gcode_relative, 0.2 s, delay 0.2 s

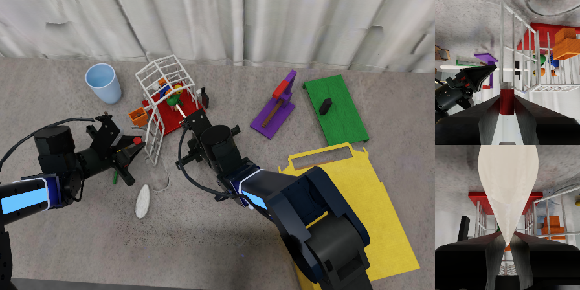R 494 70 94, 69 45 -56, -55 84 0, 5. L 442 193 162, 58 -67 -46, 76 65 -1, 17. Camera 138 -3 873, 39 2 -92, 2 -100 -2

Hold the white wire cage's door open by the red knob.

T1 G91 G1 X-0.4 Y0.0 Z-0.3 A0.0 B0.0 C0.0 S0.0
T2 G91 G1 X-0.2 Y0.0 Z0.0 A0.0 B0.0 C0.1 S32.4
